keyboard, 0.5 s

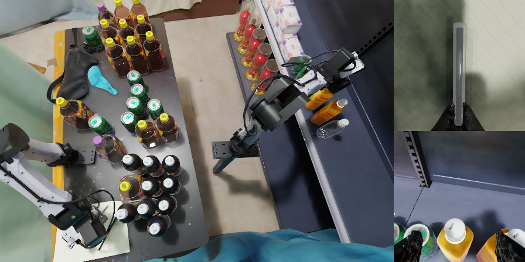R 607 686 467, 81 50 30, 35 -1 -94, 62. L -363 865 -77, -19 96 -21, -81 -3 58, 9. Camera 896, 3 95 32, 100 -4 0

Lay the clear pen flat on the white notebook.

L> a5 r30 w6 i1 j1 z21
